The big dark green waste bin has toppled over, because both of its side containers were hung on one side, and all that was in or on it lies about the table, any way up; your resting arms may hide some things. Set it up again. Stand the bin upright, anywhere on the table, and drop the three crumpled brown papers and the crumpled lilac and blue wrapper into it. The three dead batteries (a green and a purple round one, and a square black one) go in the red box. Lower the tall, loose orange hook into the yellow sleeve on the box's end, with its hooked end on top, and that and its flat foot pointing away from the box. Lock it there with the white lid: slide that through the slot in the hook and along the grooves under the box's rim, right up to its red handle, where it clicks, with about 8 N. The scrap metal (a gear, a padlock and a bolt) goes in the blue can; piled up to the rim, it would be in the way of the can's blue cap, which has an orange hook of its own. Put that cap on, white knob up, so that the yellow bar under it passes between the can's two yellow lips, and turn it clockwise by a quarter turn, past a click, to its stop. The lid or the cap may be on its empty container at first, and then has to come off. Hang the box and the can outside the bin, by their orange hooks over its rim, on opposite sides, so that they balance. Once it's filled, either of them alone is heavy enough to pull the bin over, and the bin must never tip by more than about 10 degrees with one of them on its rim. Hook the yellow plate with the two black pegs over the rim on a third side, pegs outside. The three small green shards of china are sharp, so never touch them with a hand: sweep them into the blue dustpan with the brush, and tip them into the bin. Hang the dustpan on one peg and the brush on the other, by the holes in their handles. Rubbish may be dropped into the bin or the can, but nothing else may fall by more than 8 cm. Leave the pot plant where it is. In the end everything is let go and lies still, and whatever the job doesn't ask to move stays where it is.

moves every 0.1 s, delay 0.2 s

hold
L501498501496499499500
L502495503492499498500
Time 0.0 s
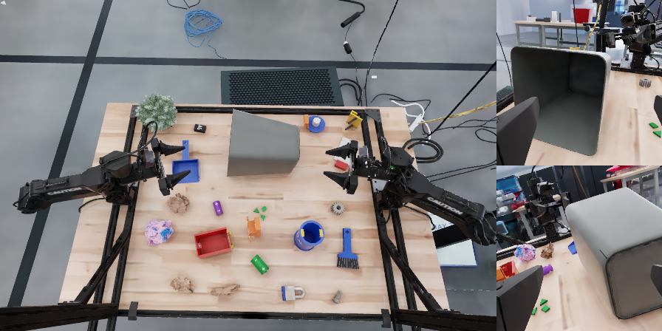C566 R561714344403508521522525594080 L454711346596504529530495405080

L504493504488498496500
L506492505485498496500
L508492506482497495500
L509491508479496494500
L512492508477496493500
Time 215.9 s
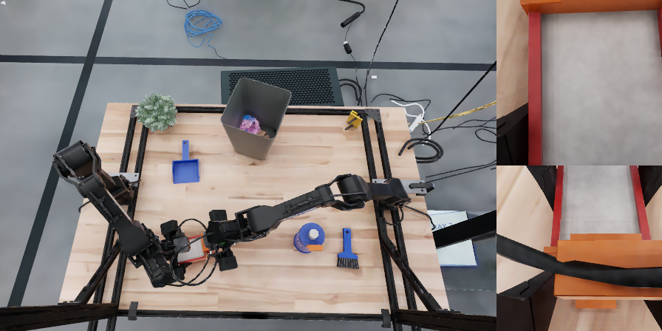C566 R469745284437576486477499597054 L453752282547588510522500402072

R508476501
R510469502500500500526
R510469502500500500526
R506483502500500500516
R502494501
hold
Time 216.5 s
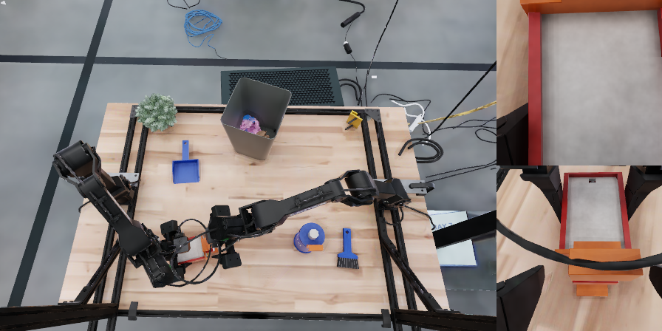C566 R473734285437577486477499597079 L453752282547588510521500402072

hold
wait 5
R503498500
R509494500501498499500
R519485501502495498500
R529477503502493498500
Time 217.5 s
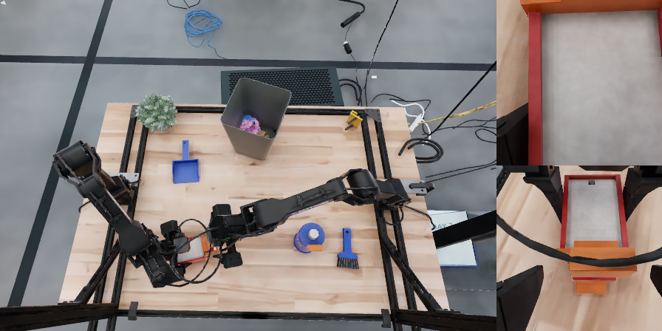C566 R474733285437577486477498597079 L453752282547588510521500402072

R539474504502492497500
R547471504502490497500
R555472506502489497500
R563475507502488497500
R568478508502488497500
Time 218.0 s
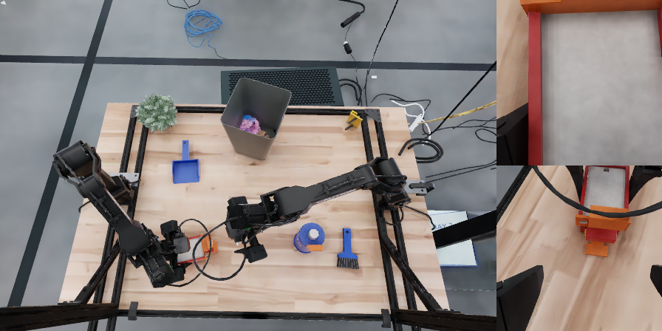C566 R491720287443580480463497593079 L453752282547588510521500402072

R571481509502487497500
R571488510502487497500
R569493510502488498500
R566499509501488498500
R560503508500489498500
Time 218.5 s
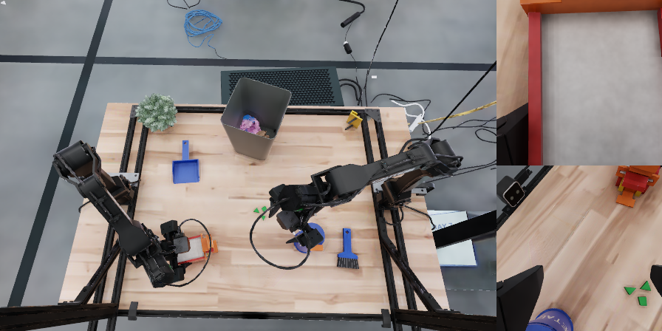C566 R526710291453583471444497583079 L453752282547588510521500402072

R552506506500491498500
R542506505500493499500
R531506504500495499500
R518504502500496499500
R507501501
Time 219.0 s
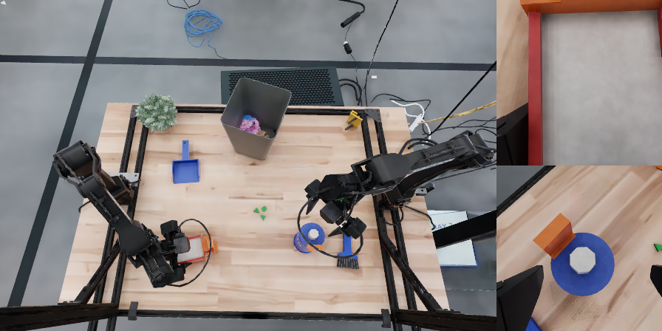C566 R552711294460585465432499573079 L453752282547588510521500402072

hold
hold
hold
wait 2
R497502498502499498473
R494504495503498495473
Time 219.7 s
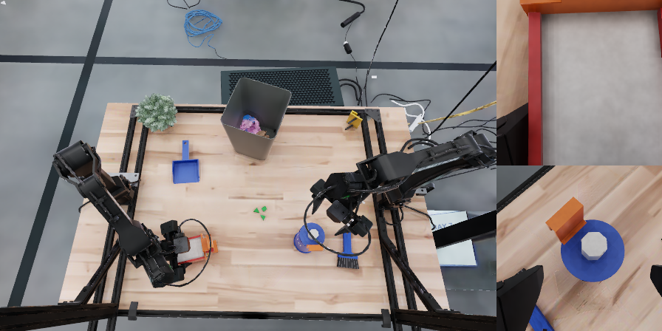C566 R555712295462585463430499571079 L453752282547588510521500402072

R493508494503498496483
R494512495
R495511496
R495512496
R495511495
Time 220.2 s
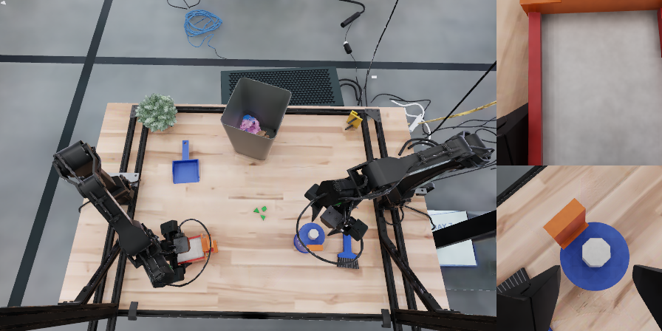C566 R553715293466587465428500569053 L453752282547588510521500402072

R494513495
R496509497
R497509497
R496510496
R496510496
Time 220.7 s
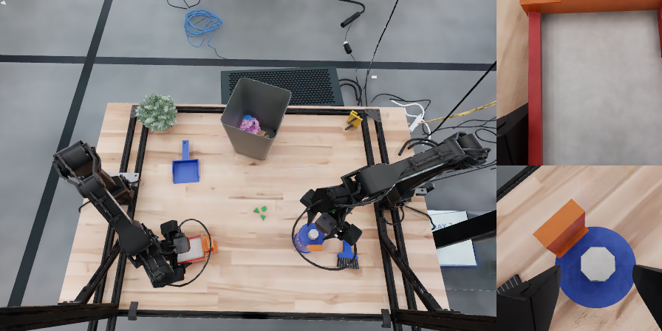C566 R551720291466588465428500569053 L453752282547588510521500402072

R497508498
R498505499
R499504499
R499502499499500500460
R500501499499500500460
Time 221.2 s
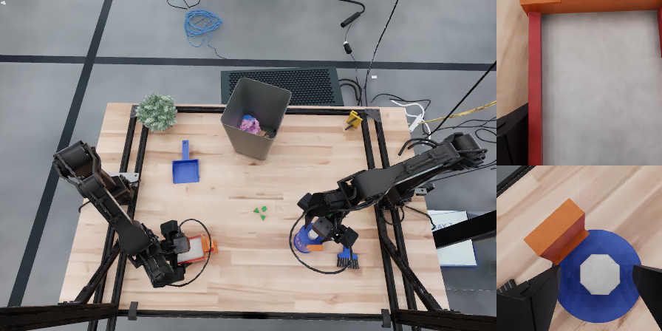C566 R549724289466588465428500569053 L453752282547588510521500402072

R500500500500500500460
R500500500500500500476
R500500500500501500475
R500501501500501500475
R501479500
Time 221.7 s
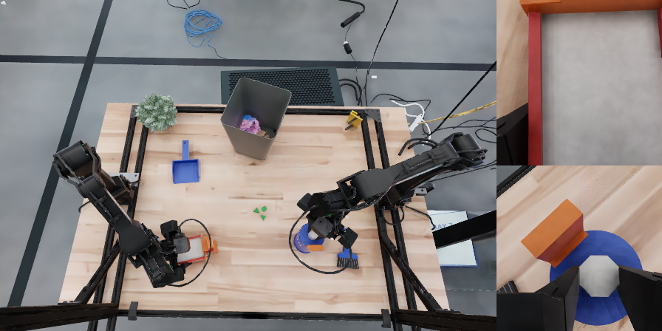C566 R549724289466587465428500569026 L453752282547588510521500402072

R501456500
R501443501
R500442500
R500443500
R501443500
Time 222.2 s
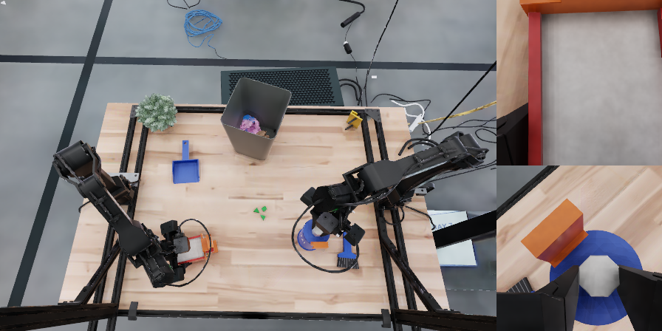C566 R549709289467588466428500570026 L453752282547588510521500402072

R501443500
R501444500
R500466500
R500488500
hold
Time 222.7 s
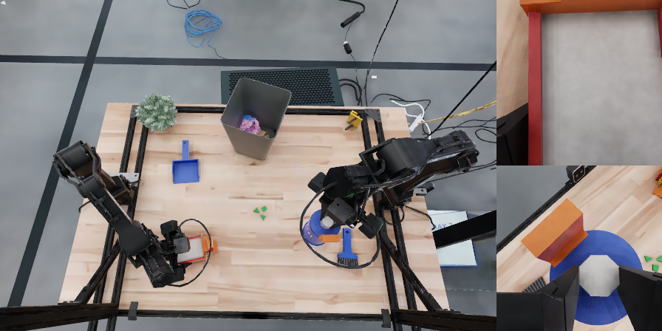C566 R550682289467588465428500570026 L453752282547588510521500402072

R499498500
R499497500
R499497500
hold
hold
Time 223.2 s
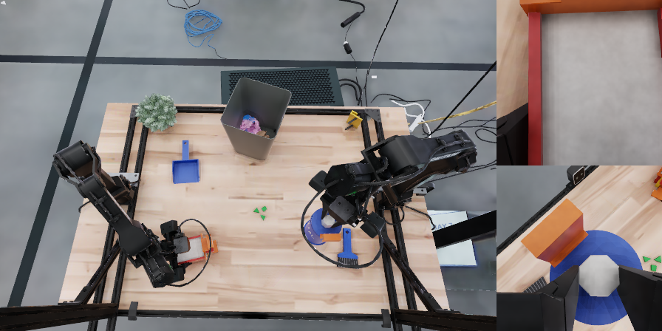C566 R549681289467588465428500570026 L453752282547588510521500402072

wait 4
L504482510501500502490
L509463520502501504490
L513458533502503506490
L514466543502504507490
L509469548500505507490
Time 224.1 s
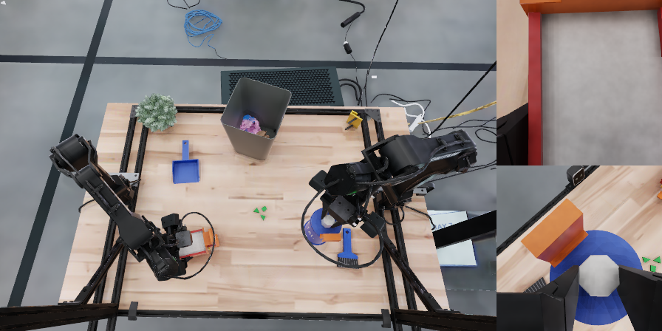C566 R549681289466588465428500570026 L455743287543589511521502402072

L506468549499505506490
L498467548499505505490
L493467547499506504490
L486466545498507502490
L481467544497507501490
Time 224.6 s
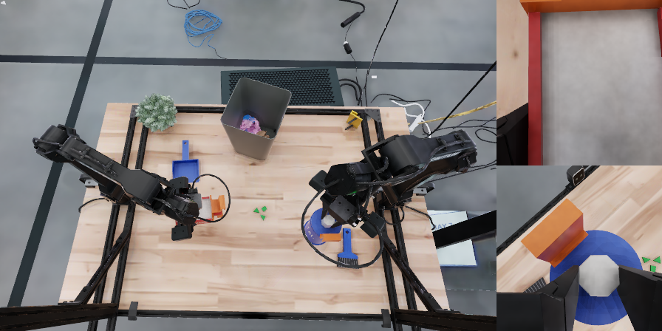C566 R549681289466588465428500570026 L458727311532594507513504401072

L475465538498507498490
L470466535499507497490
L465465529500509494490
L463464525501509493490
L477472526503510494490
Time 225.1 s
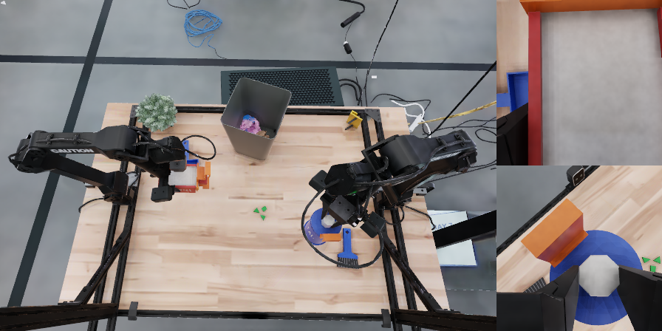C566 R549681289466588465428500570026 L447710331533594500501499400072

L492479530503510496490
L500484531503510497490
L508492531502508499490
L515500531501507501490
L518503532500506501490
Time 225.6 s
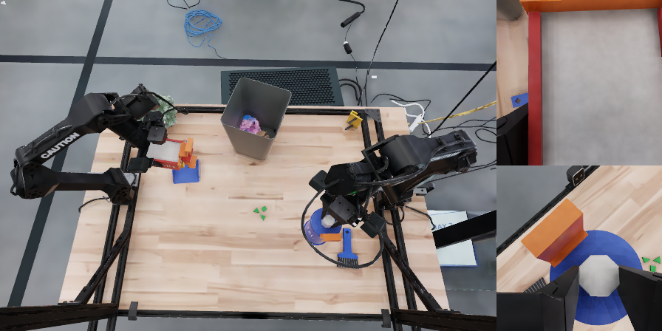C566 R549681289466588465428500570026 L440699346540592495484501401072

L512501521500503500490
L510504522500503500490
L511507527500504500490
L512509534500505500490
L508505522501503500490
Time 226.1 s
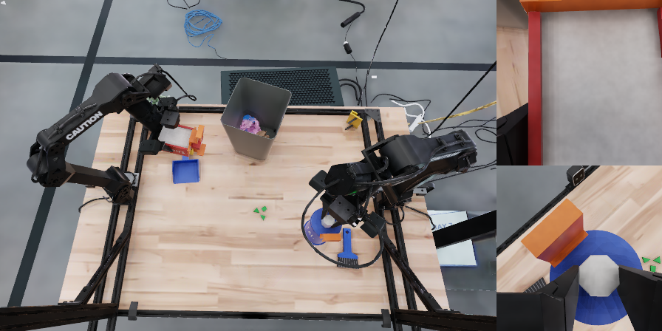C566 R549681289466588465428500570026 L446701359537592491477500403072

L506506522500502499490
L505510528500503499490
L505512533500504499490
L504508522500503499490
L503506517500502499490
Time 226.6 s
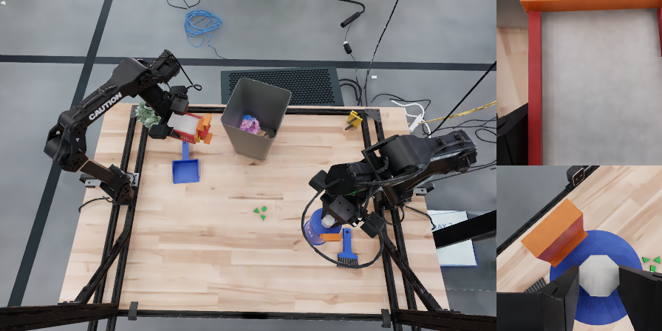C566 R549681289466588465428500570026 L450706372537592489471500404072

L501507516500502499490
L501507517
L501505513500502499490
L501504510
L501503508
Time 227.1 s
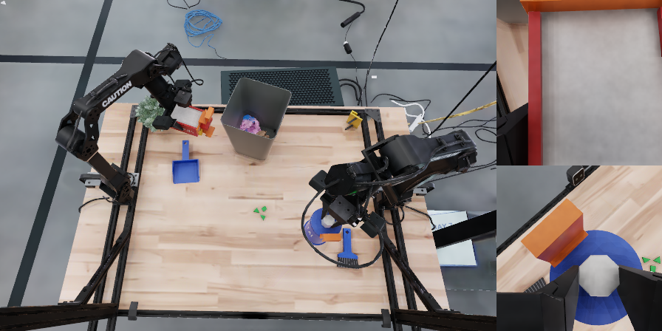C566 R549681289466588465428500570026 L451710381537592487467499406072

L500503507
L501501506500501499490
L501501505
L501501505
L500501504
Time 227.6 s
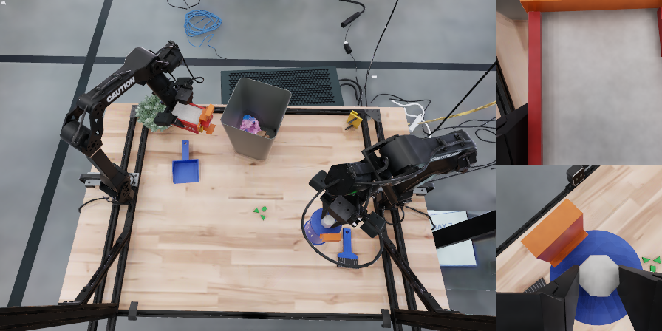C566 R549681289466588465428500570026 L451712385537592486466499406072

L501500504
L501500502
hold
hold
hold
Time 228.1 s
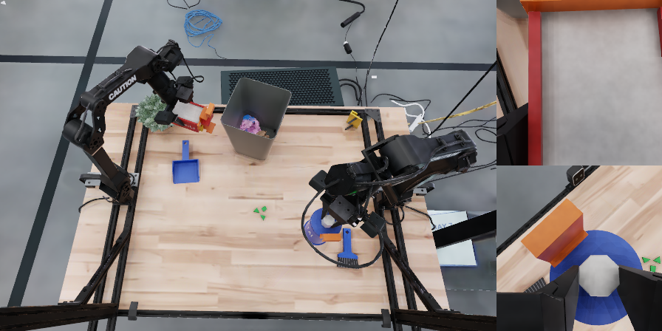C566 R549681289466588465428500570026 L451713386537592486466499406072

hold
L505499505500501499490
L516498517
L528499529
L535502535
L533506532
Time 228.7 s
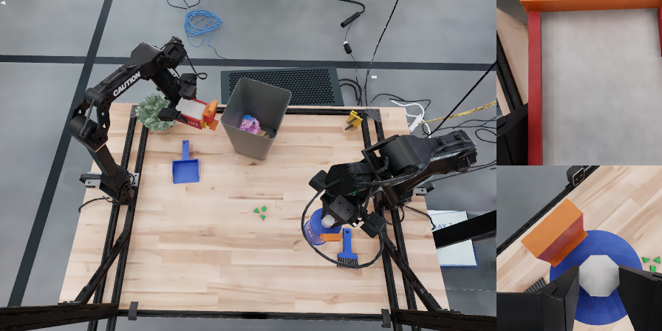C566 R549681289466588465428500570026 L455713391538591485464500407072

L523505522499500500490
L510503509
L502501502
hold
hold
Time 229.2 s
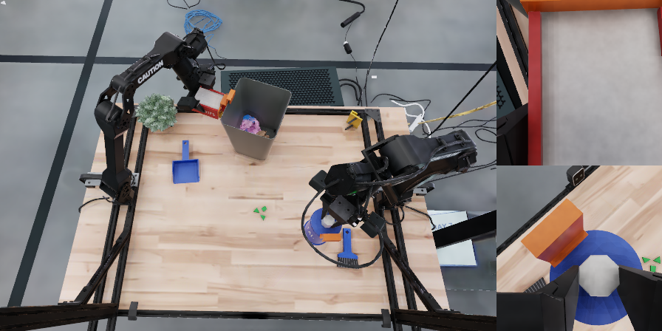C566 R549681289466588465428500570026 L466716401537591484465498407072

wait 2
L501498500500500498490
L501498500499500497490
L501500500
L500503500
L500505501
L500504501
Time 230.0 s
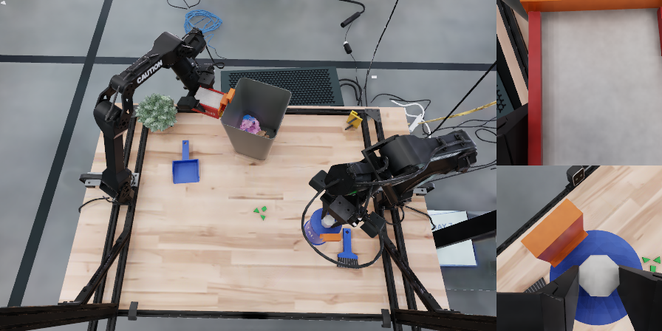C566 R549681289466588465428500570026 L467716401540590483465498406072

L500504501
L499505501
L500505500
L500505500
L500504500
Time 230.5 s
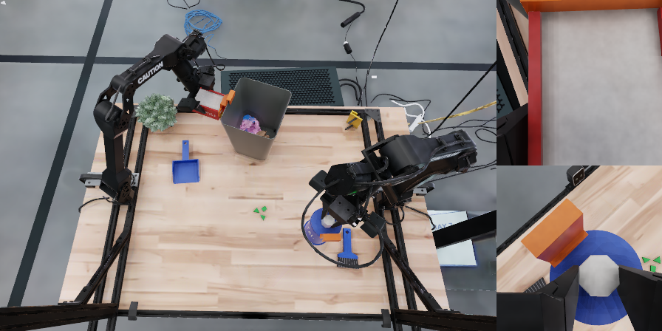C566 R549681289466588465428500570026 L467718401540590483465498406072

L499504501
L500504500
L500504500
L500502501
hold
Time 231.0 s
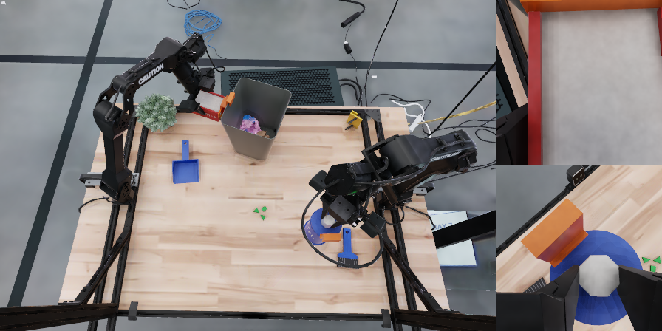C566 R549681289466588465428500570026 L467720401540590483465498406072

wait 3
R498501502500501500490
R494503510500507499490
R488506520501515498490
R482508531501524497490
R479510541501530497490
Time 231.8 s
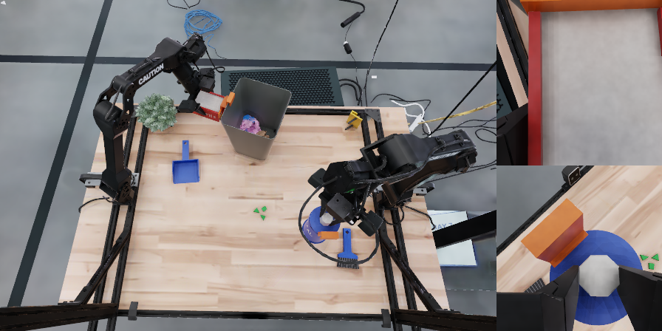C566 R548682292465588467433501574026 L466721402540590483465498406072

R478513550500536497490
R480513558500540498490
R483513564500543499490
R487513569500545500490
R493513571499546501490
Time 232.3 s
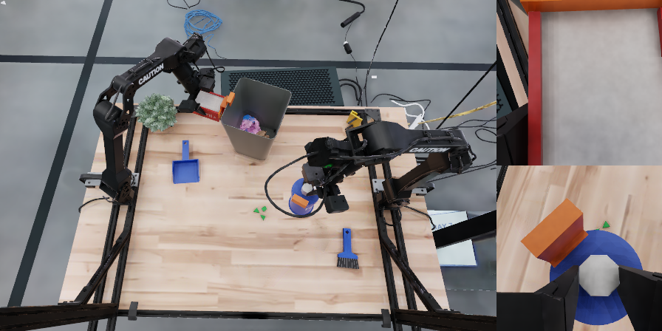C566 R538687315457590492485501599026 L466721402540590483465498406072

R499512571499546502490
R505511569500544503490
R510510565501541503490
R513509559501538504490
R515507550501533505490
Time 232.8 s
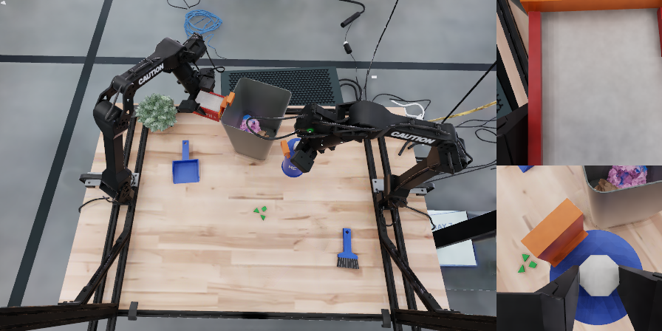C566 R538693350462588526559502581026 L466721402540590483465498406072

R515505541502527504490
R512503530501520503490
R508501518501512502490
R503501508501505501490
hold
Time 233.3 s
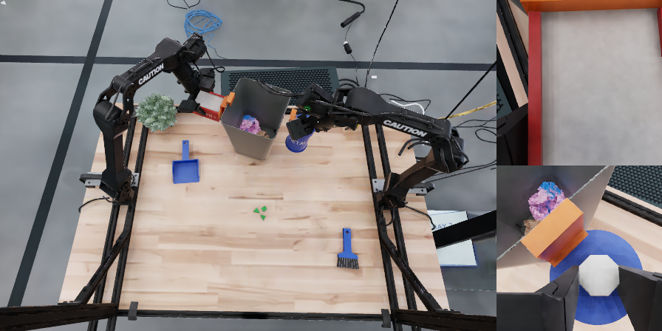C566 R544696370473586544589505545026 L466721402540590483465498406072

hold
hold
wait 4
R494502504
R483507511
R479510513501500500490
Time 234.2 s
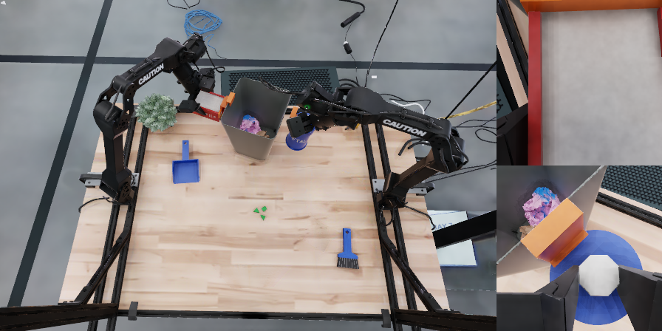C566 R544696371474585546590505543026 L467721401540590483465498406072

R488506508
R496501502
hold
hold
hold
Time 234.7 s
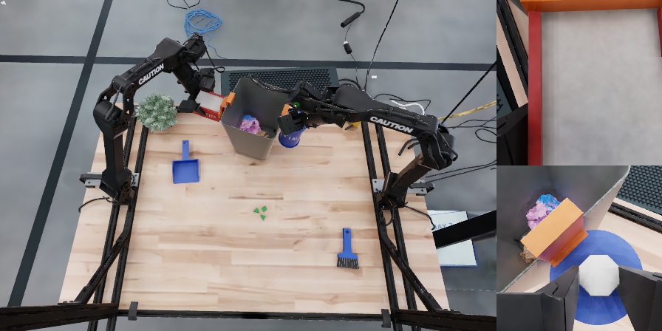C566 R539699375474585546590505543026 L467721401540590483465498406072

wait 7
R500502500500501500490
R499504499
R500504500
R500504500
R499504500
R500505500
R500503500
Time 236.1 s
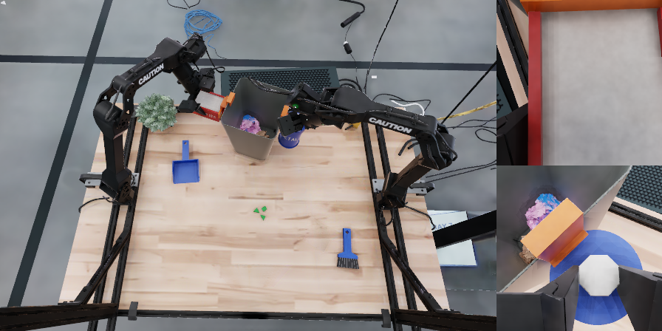C566 R539701375474585547591504542026 L467721401540590483465498406072

R500504500
R500504500
R500505500
R500504500
R500504500
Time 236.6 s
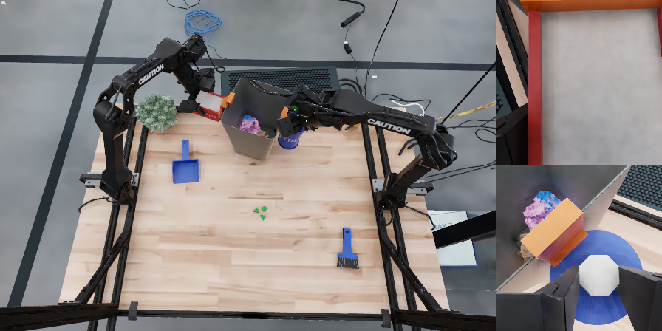C566 R538703375474585547591504542026 L467721402540590483465498406072

R500504500
R500504500
R500504500
R500502500
hold
